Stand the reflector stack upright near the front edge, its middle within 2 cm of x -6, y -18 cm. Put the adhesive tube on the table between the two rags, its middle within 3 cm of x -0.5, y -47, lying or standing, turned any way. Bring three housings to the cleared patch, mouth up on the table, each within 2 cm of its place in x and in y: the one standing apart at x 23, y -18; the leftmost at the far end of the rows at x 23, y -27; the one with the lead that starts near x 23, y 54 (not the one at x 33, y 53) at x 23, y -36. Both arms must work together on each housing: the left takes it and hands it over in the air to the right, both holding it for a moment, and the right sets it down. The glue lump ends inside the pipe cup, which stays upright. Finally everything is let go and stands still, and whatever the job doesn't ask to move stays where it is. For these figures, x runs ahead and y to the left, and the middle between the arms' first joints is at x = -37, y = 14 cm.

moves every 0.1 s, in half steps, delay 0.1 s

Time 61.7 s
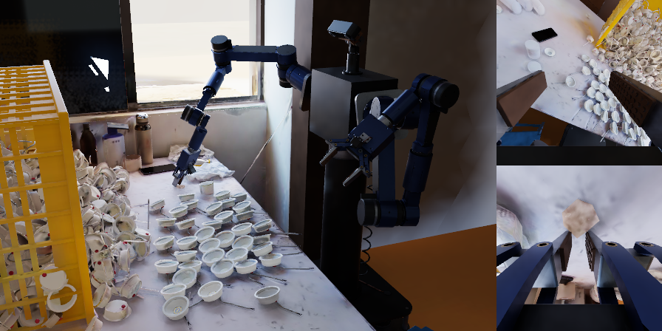C520 R423711763459588525449500414018 L551623555428565475439459569075

R513502490500488500500
R508502494500492500500
R506500495500482500500
R505500494500468500500
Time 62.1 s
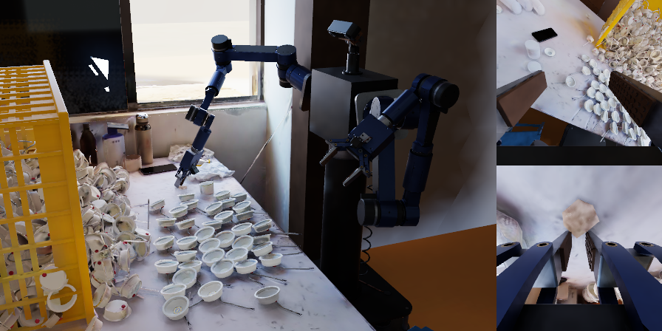C520 R425711760456588520458500409018 L551623555428565475439459569075

R506500498500466500500
R506498498500468500500
R505500496500468500500
R505500496500466500500
